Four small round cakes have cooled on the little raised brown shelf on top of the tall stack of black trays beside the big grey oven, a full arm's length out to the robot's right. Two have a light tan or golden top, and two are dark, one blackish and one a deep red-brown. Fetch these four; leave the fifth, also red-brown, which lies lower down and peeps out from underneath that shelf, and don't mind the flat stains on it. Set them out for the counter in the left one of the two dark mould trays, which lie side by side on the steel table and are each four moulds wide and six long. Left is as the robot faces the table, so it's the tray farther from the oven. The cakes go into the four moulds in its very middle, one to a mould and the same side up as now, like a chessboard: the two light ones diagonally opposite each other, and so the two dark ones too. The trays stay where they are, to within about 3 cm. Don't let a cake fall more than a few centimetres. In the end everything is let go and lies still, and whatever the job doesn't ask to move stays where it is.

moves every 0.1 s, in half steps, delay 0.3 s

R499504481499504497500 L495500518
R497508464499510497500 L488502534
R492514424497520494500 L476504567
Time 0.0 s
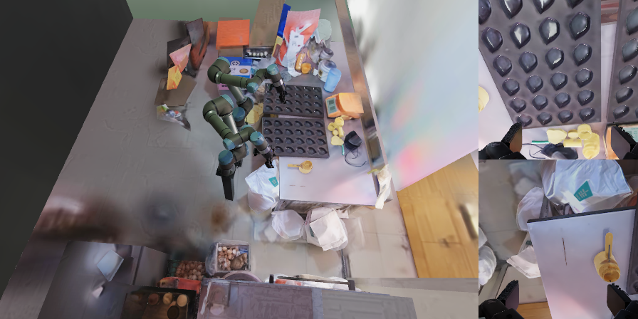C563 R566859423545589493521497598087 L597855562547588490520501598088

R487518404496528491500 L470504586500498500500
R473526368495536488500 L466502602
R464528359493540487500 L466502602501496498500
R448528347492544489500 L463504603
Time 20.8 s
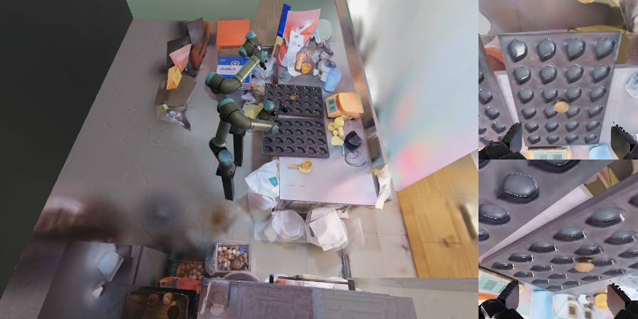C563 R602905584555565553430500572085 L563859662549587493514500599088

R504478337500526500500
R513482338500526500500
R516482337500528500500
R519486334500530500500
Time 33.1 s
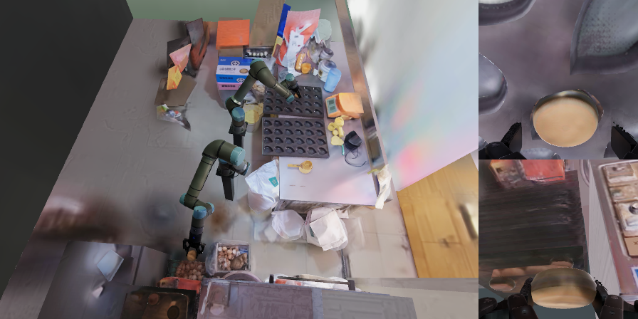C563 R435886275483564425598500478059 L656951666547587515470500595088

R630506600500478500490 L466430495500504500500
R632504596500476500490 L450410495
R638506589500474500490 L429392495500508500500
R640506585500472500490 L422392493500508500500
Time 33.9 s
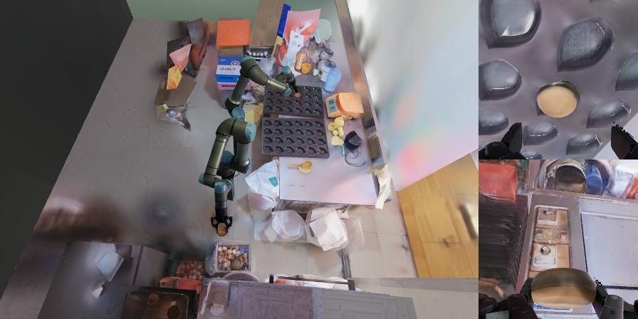C563 R482887311505564423600500507059 L642928665548587513475500597088

R645506576502468501490 L399404496500514500500
R646506579500468500490 L397406495500514500500
R644506583500466500490 L395408496500514500500
R641504588500464500490 L395410496500514500500
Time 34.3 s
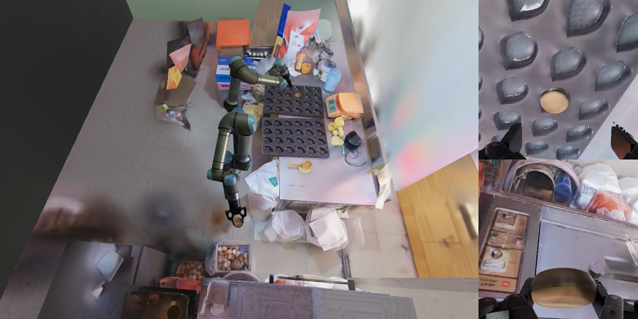C563 R508887325520564426597500525059 L625910664549587509483500599088

R636506592500464500490 L394412498500514500500
R632506596500464500490 L395410499500514500500
R627506605500464500490 L393410500500516500500
R624504610502464501490 L394410498500516500500
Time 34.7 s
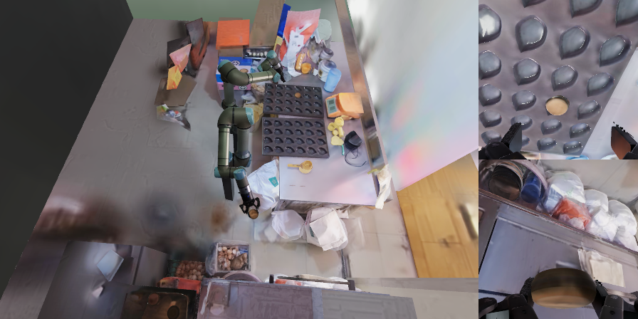C563 R533888340535564432589500545059 L606894663549587504492500600088

R616506620502464501490 L391412499501516498500
R611506621500464500490 L394414498501514498500
R602506630500462500490 L395418499500514500500
R600504633500462500490 L402422498500514500500
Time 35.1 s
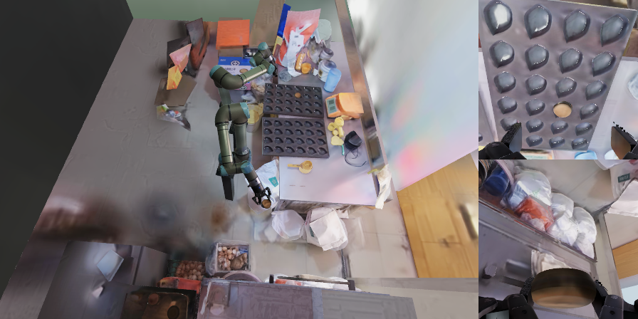C563 R556889359549564441577500564059 L587878663549587499502500600088

R592504639502464501490 L425442499500512500500
R588506641500464500490 L445458499501508498500
R580506643500464500490 L475480500
R577506646500464500490 L488490500
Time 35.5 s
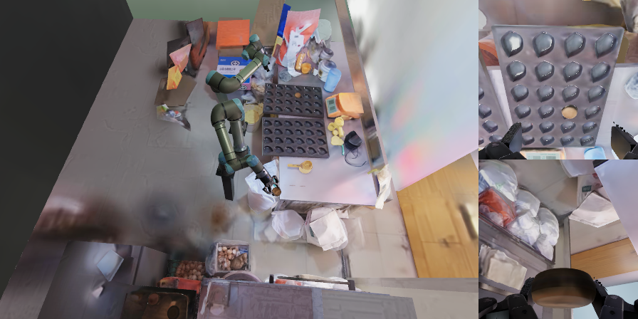C563 R575889382561564454560500580059 L568863663549587495510500599088

R570506649502464501490
R566506649502464501490
R561506653500464500490
R558506654500464500490
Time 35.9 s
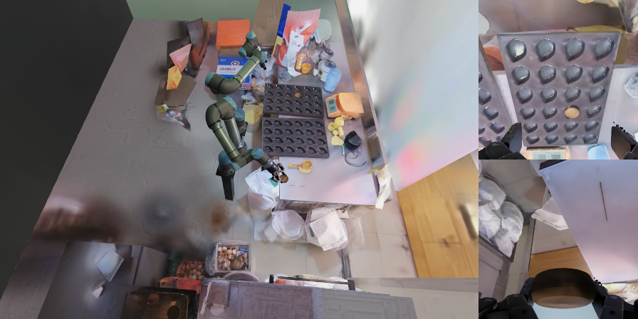C563 R589890408570564469541500591059 L563860662550587494513500599088

R549506658500464500490
R545506658500464500490
R537506660500466500490
R531508662500466500490
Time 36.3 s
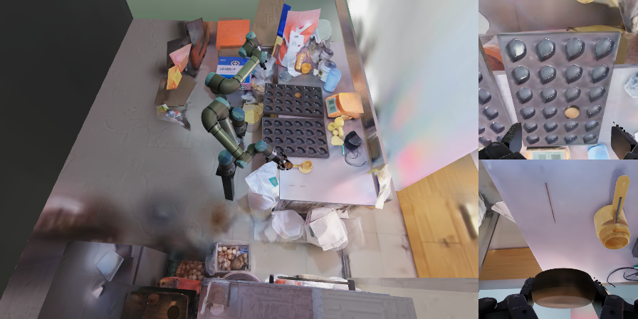C563 R600891436575564485519500598059 L563860662550587494513500599088

R519508662500466500490
R514508664500464500490
R505510663502464501490
R501510663502466501490
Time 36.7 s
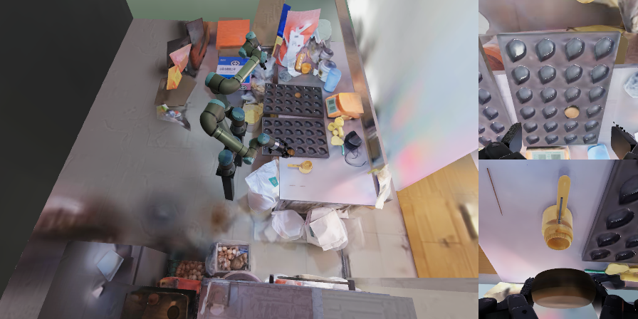C563 R606893465577564502497500600059 L563860662550587494513500599088

R491512664500466500490
R488512665500468500490
R482514664500468500490
R478516662500470500490
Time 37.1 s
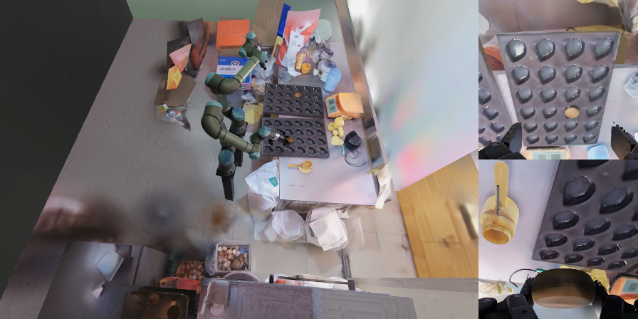C563 R607894494574564519475500597059 L563860662550587494513500599088

R475518660500470500490
R474520662500470500490
R477522661500470500490
R478524662500472500490
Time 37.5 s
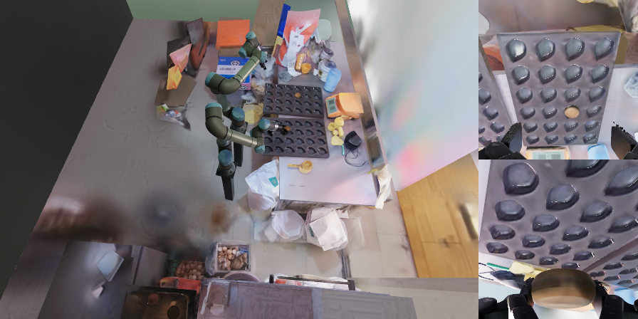C563 R603897524569564533456500590059 L563860662550587494513500599088

R484528660500474500490
R490532662499476502490
R500540660499478502490
R505542659500480500490
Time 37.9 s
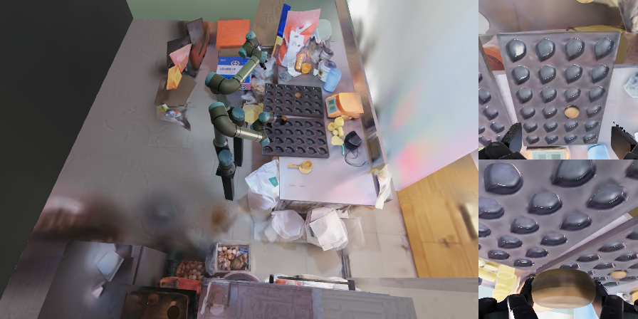C563 R599900553562564545441500581059 L563860662550587494513500599088

R516550656500482500490
R524552653500484500490
R539558648499486502490
R544564646499488502490
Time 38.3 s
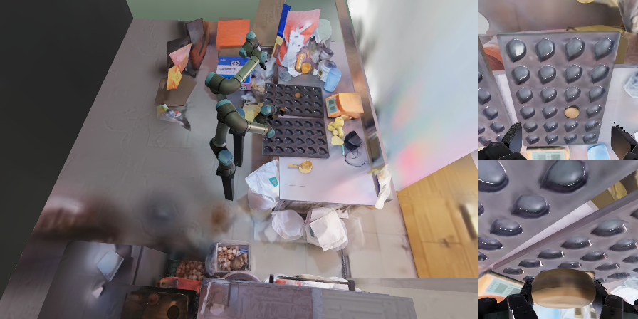C563 R599907581555564553430500572059 L563860662550587494513500599088

R554568640499492502490
R559572636500494500490
R566576628500496500490
R571576627500496500490
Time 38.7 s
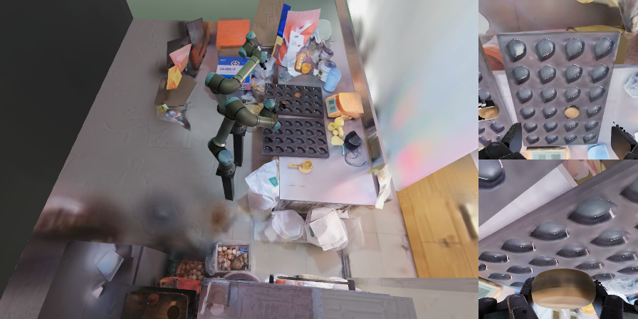C563 R606917608550564558424500566059 L563860662550587494513500599088

R567572613
R563566600
R545550571
R534538553
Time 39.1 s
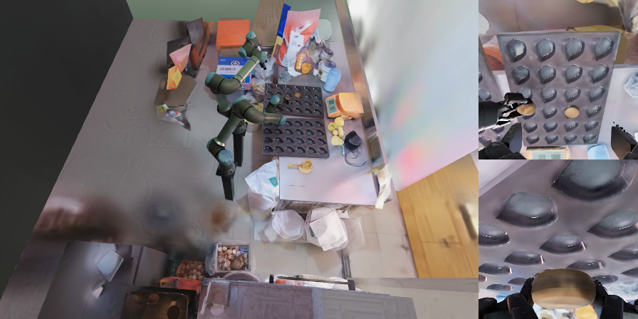C563 R618929631549564559423500563059 L563860662550587494513500599088

R515522527
R507514513
R497508501
R497506501
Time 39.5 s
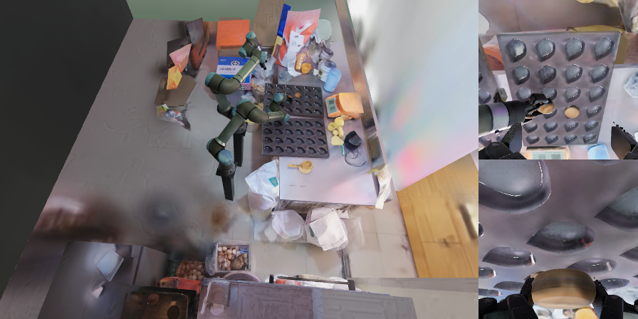C563 R627937644549564559423500563059 L563860662550587494513500599088

R497506501
R499504502
hold
hold
hold
